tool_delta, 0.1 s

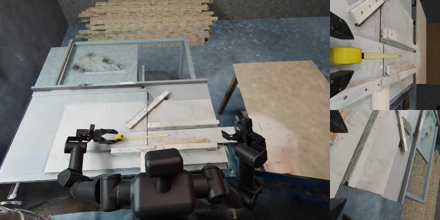R 402 1011 536, -37 59 72, 89 -1 46, 108. L -342 1183 542, 92 37 10, 11 0 -99, 61. Camera 1248, 0 84 55, 100 0 0

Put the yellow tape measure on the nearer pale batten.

L498501509500500500495
